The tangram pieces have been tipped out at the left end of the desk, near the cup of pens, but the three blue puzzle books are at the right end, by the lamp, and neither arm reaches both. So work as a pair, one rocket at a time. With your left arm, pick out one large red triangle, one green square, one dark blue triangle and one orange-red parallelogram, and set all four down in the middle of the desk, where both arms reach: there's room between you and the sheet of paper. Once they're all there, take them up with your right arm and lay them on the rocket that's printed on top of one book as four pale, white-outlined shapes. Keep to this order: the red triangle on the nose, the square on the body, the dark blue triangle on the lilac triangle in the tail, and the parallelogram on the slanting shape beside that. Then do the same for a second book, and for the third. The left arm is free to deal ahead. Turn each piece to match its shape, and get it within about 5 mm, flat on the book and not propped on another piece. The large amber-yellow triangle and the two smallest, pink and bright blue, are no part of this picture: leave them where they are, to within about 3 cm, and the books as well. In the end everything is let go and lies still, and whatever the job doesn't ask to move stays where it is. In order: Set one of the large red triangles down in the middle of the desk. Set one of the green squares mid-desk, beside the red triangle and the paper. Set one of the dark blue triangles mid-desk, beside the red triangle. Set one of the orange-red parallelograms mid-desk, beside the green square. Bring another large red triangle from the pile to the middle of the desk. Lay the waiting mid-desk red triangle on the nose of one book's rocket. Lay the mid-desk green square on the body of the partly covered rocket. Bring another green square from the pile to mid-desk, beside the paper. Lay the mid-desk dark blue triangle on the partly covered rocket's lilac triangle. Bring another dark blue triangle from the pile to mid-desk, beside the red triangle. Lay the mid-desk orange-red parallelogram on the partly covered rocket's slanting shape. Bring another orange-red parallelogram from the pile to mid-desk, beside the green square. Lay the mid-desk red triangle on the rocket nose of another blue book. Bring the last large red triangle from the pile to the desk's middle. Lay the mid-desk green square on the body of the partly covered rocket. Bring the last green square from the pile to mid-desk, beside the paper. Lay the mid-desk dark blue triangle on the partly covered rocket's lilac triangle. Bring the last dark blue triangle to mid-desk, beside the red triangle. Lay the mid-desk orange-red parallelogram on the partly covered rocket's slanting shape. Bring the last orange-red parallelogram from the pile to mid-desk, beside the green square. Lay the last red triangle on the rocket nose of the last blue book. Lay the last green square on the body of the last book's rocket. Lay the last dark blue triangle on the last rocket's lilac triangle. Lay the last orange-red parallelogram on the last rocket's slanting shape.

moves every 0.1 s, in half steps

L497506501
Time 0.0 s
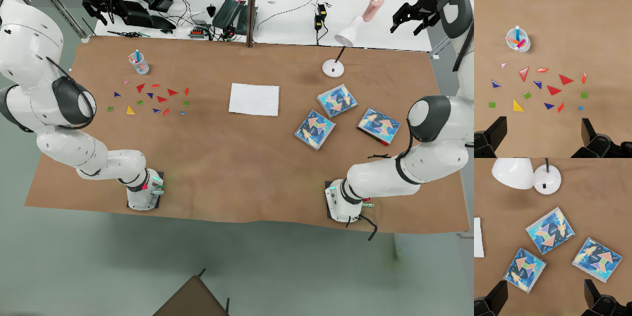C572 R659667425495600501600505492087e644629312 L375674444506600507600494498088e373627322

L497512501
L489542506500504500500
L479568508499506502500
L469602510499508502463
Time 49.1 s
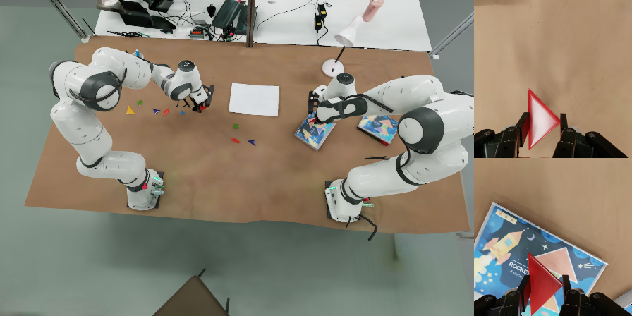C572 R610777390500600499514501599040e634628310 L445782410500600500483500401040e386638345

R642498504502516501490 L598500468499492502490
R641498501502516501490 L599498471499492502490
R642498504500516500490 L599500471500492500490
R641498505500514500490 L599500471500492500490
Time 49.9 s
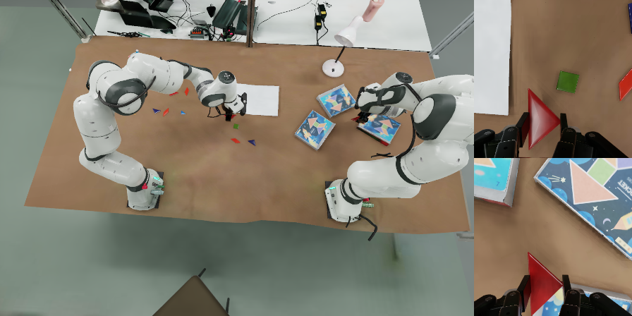C572 R675777392500600500541500591040e648629312 L490782395500600500496500400040e405647349

R642504508499516502490 L599508475499492502490
R640508507499516502490 L599510471501492503490
R635514507500514500490 L599514471502492501490
R632516510499514502490 L596518474502492501490
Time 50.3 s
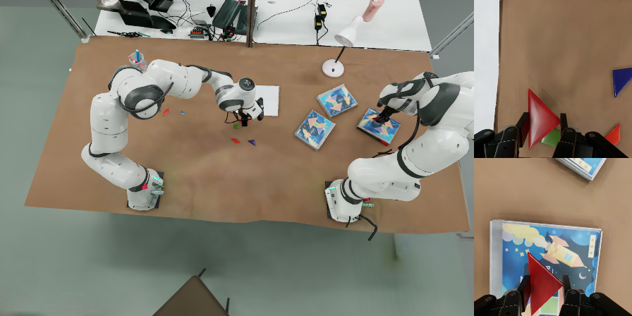C572 R705779393501600500552500586040e656633320 L511785388500600500502500400040e416655351

R606518509499512502490 L577520481500492500490
R583518507499510502490 L561518486
R541512508 L533510495
R519508502 L516506499
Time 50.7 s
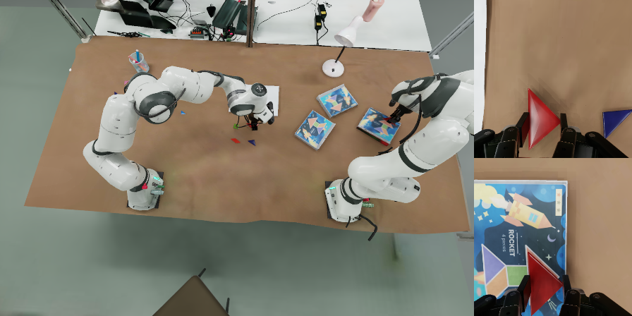C572 R720782394500600500557500582040e663638326 L522789385500600500504500400040e424663351

hold
hold
hold
hold
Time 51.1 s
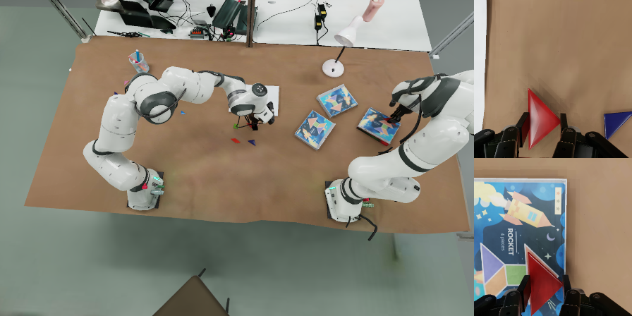C572 R720783394500600500557500582040e663638326 L523789385500600500504500400040e424663351

hold
hold
R496502498506500496490 L498504499
R495506497511500494490 L498510499
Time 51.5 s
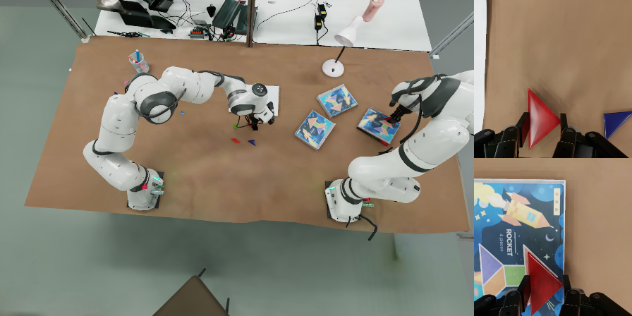C572 R720783394501600502557497582040e663638326 L522789385499600500504500400040e424663351

R492510494516500490490 L500516500
R494512493516500490490 L502518501
R496508498513500491490 L501514503
R496506498510500493490 L502510501
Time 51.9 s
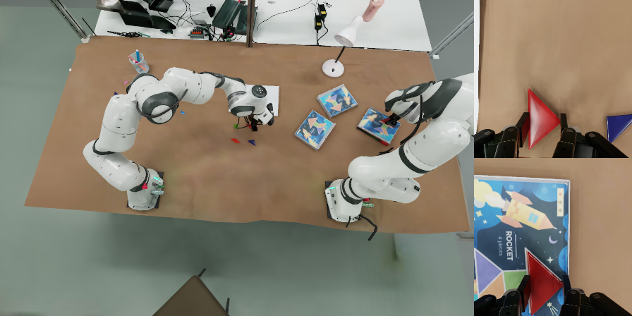C572 R719785393508599512556486581040e663637325 L522792385499600500504500400040e425665352

R499502502 L502506501
L502504501
L501502503500498500514
R500500500 L502502501500498500511
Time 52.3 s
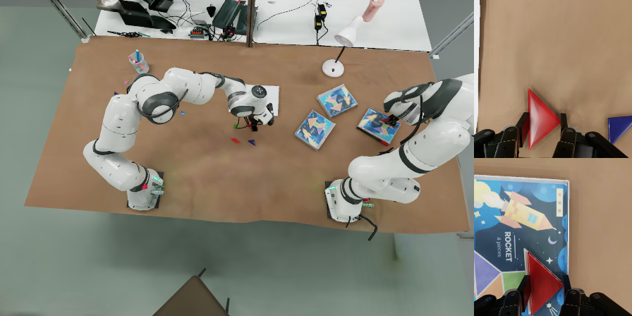C572 R719785393509599513556484581040e663637325 L522792385499600500505500400040e425665352

L503502499500500500511
L501502498500500500505
hold
hold
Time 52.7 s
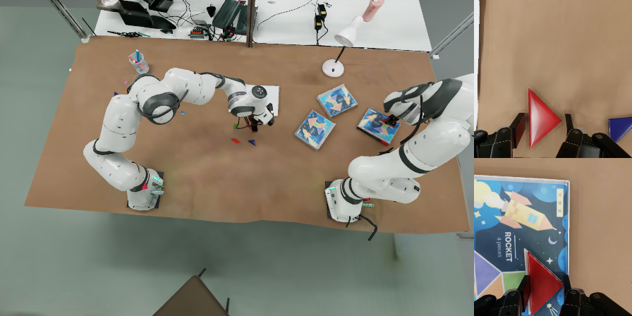C572 R719785393509599513556484581040e663637325 L522793385499600500505500400051e425665352

hold
hold
R500500500500500500514 L501490498
R500500500500500500511 L500478500
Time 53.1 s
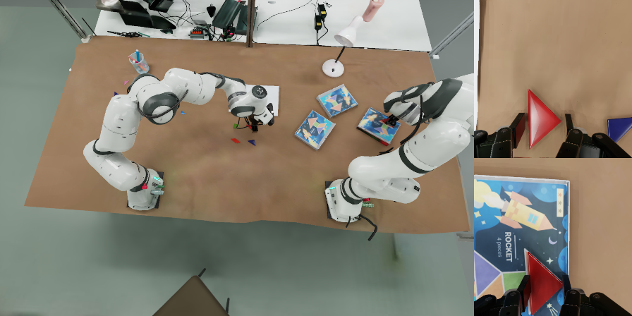C572 R719785393509599513556484581042e663637325 L523792385500600500505500400051e425665351

R500500500500500500511 L495460502
R500500500500500500506 L487452500
R500490500 L465458504499498502488
R500480500 L447468509499496502488
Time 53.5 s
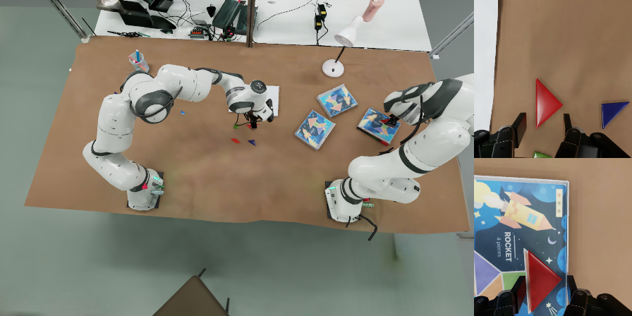C572 R719784394509599514556484581051e662636324 L519783386499600500506500400043e421659350

R495466497 L420484516498494499491
R489458495497502501500 L405494520499492497500
R458466496497508501487 L394502520499492497500
R433478498497512501487 L396500520500492500500
